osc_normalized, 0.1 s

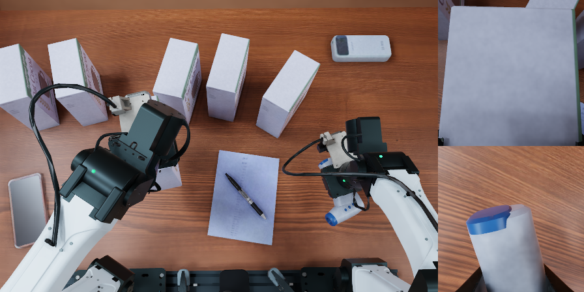R 229 -241 67, 16 2 -99, 32 -95 3, 36. L 263 159 256, 56 9 -82, 20 -98 3, 61. Camera 33 26 911, 31 0 -95, -1 -100 -1

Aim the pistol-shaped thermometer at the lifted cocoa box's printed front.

[-0.002, 0.000, -0.074, 0.003, 0.015, 0.000, 1.00, 0.057, 0.110, -0.014, 0.012, 0.000, 0.011, 0.58]
